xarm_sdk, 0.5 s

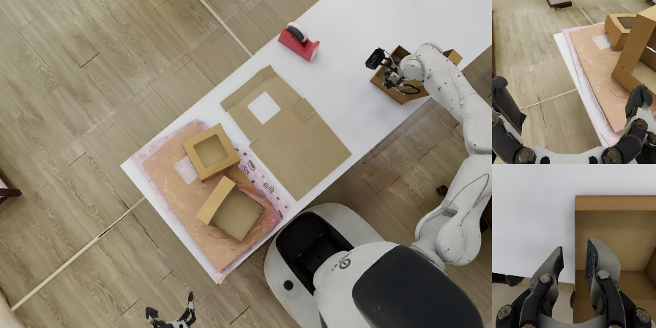R 403 -612 84, 12 3 -99, 18 -98 -1, 25. L 360 448 303, 89 -37 -27, -38 -92 1, 120. Camera 422 77 1420, 8 -6 -100, -67 -74 0
right.set_servo_cartesian([403.5, -611.7, 84.4, -179.7, -7.3, 10.1])
right.set_gripper_position(179)
left.set_servo_cartesian([360.2, 447.5, 303.3, 177.5, -74.2, -20.0])
left.set_gripper_position(850)

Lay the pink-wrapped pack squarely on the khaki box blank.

right.set_servo_cartesian([407.9, -607.7, 104.7, -179.6, -8.0, 10.1])
right.set_gripper_position(187)
left.set_servo_cartesian([360.4, 447.6, 304.2, 177.5, -74.4, -20.0])
